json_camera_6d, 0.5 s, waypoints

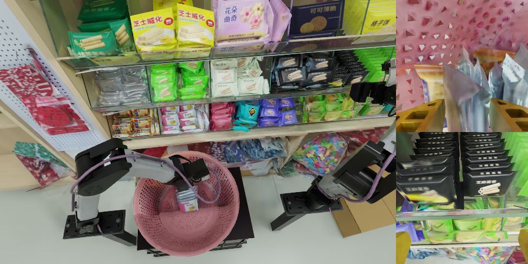R 562 -146 728, -6 -40 91, 100 -7 3, 94. L -53 183 929, 4 14 99, 23 96 -14, 37. Camera 846, -2 -54 -84
{"right": {"position": [0.562, -0.146, 0.728], "rotation": [-0.054, -0.914, -0.403, 0.997, -0.074, 0.035], "gripper": 0.094}, "left": {"position": [-0.053, 0.183, 0.929], "rotation": [0.973, -0.233, -0.006, 0.229, 0.963, -0.144], "gripper": 0.037}}

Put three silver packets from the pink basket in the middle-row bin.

{"right": {"position": [0.562, -0.146, 0.728], "rotation": [-0.054, -0.914, -0.403, 0.997, -0.074, 0.035], "gripper": 0.094}, "left": {"position": [-0.053, 0.190, 0.931], "rotation": [0.973, -0.230, -0.005, 0.227, 0.963, -0.145], "gripper": 0.024}}
